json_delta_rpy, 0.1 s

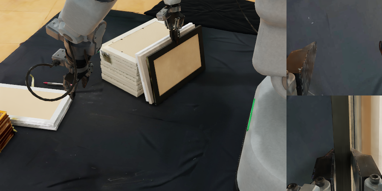R 389 -364 204, -18 18 -97, 91 -34 -24, 15. L 542 167 273, 27 -24 -93, -17 -97 20, 56. Camera 62 885 893, 28 -75 -60, -94 -35 0

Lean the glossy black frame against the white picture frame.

{"right": {"position": {"x": 0.6, "y": -0.1, "z": 3.9}, "grip": 0.29}, "left": {"grip": 0.56}}
